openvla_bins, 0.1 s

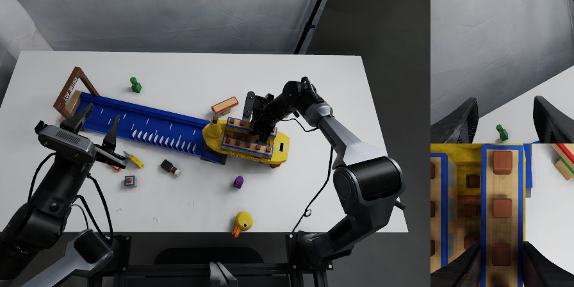R 121 -52 819, -36 30 88, 23 -89 40, 31. L -223 -53 514, 24 -83 51, 87 42 27, 47. Camera 851, 2 -38 -92

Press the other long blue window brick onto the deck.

128 129 129 128 128 128 0 128 128 128 128 128 128 120
